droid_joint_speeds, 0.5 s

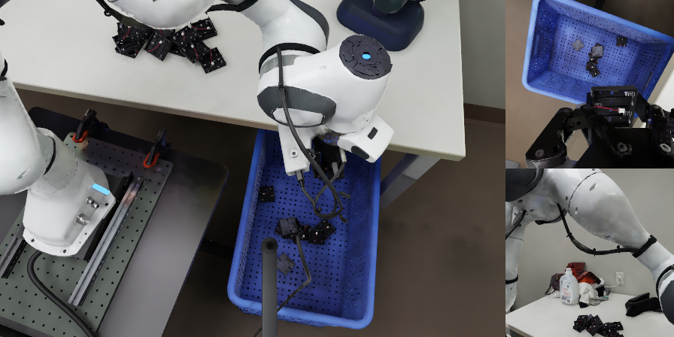R joints -39 16 -32 -125 13 139 -15, 188 -525 113, 0 0 -100, 91 42 0, 59. Camera -152 -481 831, 37 12 -92, 30 -95 0

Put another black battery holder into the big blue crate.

[0.00, -0.01, 0.00, 0.00, -0.01, -0.01, 0.00, 0.13]
